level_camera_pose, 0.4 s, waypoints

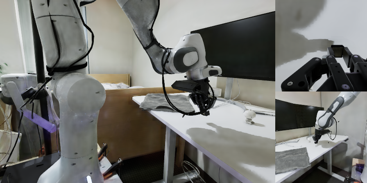R 310 205 587, 31 95 9, -36 3 93, 22. Camera 261, 0 19 98, 100 -1 0
R578551397531595509464503593022

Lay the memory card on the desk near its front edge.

R572557392532594511465501594000
